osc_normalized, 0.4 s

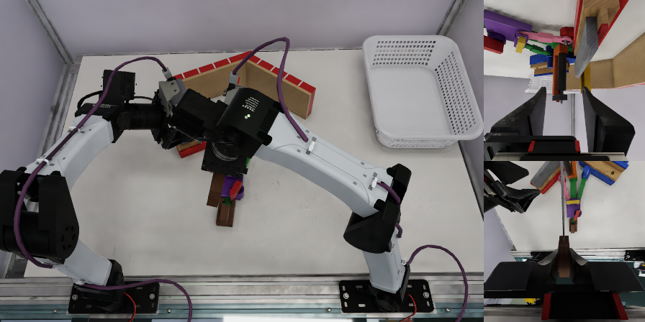R 198 48 252, 45 13 -88, -15 -97 -21, 22. L 362 143 150, 33 -79 -51, 92 39 -1, 52. Camera -177 -14 929, 50 3 -87, 0 -100 -3

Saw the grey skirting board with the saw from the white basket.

[0.302, -0.205, 0.058, -0.009, -0.026, -0.053, 1.00, -0.005, 0.002, 0.008, 0.006, -0.001, -0.001, -0.17]
